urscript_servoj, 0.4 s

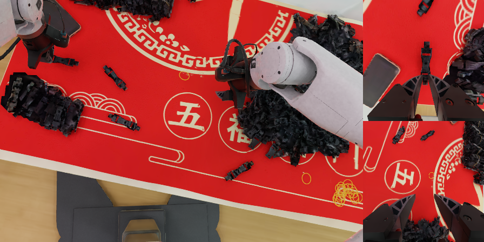R joints -16 -24 -4 -102 18 26 48, 433 -214 117, 22 30 -93, 97 -1 23, 47. L joints 0 -68 49 -49 -41 4 -55, 529 254 43, 0 0 -100, -99 16 0, 21. Camera 139 -4 851, 25 -13 -96, -3 -99 12
servoj([-0.2770, -0.4124, -0.0784, -1.7857, 0.3069, 0.4563, 0.8352]) # right
rq_move(106) # right
servoj([-0.0068, -1.1888, 0.8611, -0.8517, -0.7124, 0.0755, -0.9578]) # left
rq_move(187) # left

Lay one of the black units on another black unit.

servoj([-0.2492, -0.5039, -0.1157, -1.7026, 0.2104, 0.3452, 0.9168]) # right
rq_move(110) # right
servoj([-0.0399, -1.1962, 0.8708, -0.9199, -0.6761, 0.0580, -0.9406]) # left
rq_move(231) # left
